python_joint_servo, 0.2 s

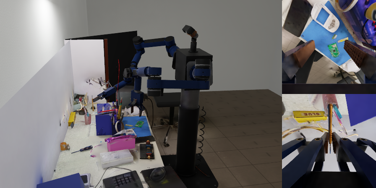R joints -18 57 -84 -9 37 -58, 684 -133 180, 85 39 -34, -34 92 21, 9. L joints -3 67 -82 83 -69 59, 370 80 142, 5 -9 -99, 73 -68 10, 67. Camera 508 1776 918, -10 -93 -34, -99 10 0
right.servo_j([-0.321, 0.995, -1.468, -0.160, 0.648, -1.014])
right.gripper.move(0.009)
left.servo_j([-0.055, 1.175, -1.437, 1.457, -1.201, 1.034])
left.gripper.move(0.067)

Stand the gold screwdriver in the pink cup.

right.gripper.move(0.000)
left.gripper.move(0.068)
